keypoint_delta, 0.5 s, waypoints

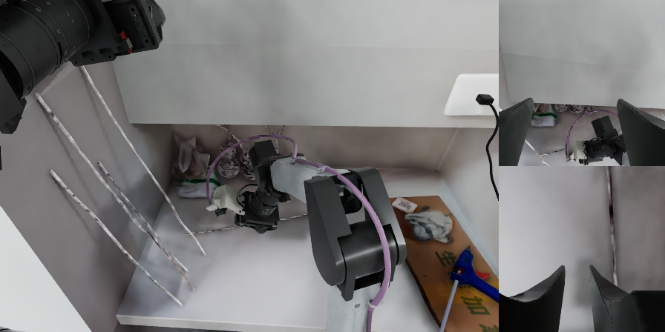R 25 648 527, -36 91 19, -4 -22 97, 24. L -149 118 404, 14 -6 99, 97 -21 -15, 87. Camera 720, 0 65 76, 100 0 0

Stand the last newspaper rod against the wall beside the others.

R538530587588514463570527472 L500500500500500500500500500
